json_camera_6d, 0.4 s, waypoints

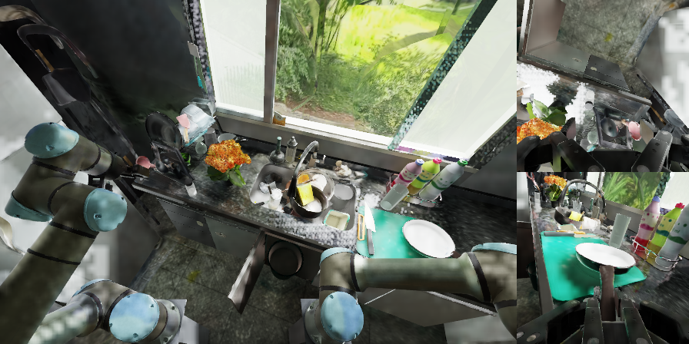R 886 398 826, -52 -30 80, 74 -62 25, 23. L -424 19 725, -1 27 96, -100 1 -1, 88. Camera 959, 0 -66 -75
{"right": {"position": [0.886, 0.398, 0.826], "rotation": [-0.425, -0.725, -0.542, 0.742, -0.622, 0.250], "gripper": 0.023}, "left": {"position": [-0.424, 0.019, 0.725], "rotation": [0.017, 0.963, -0.268, -1.000, 0.014, -0.013], "gripper": 0.088}}

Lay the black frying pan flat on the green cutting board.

{"right": {"position": [0.886, 0.418, 0.846], "rotation": [-0.412, -0.733, -0.541, 0.759, -0.604, 0.240], "gripper": 0.000}, "left": {"position": [-0.424, 0.019, 0.725], "rotation": [0.017, 0.963, -0.268, -1.000, 0.014, -0.013], "gripper": 0.088}}
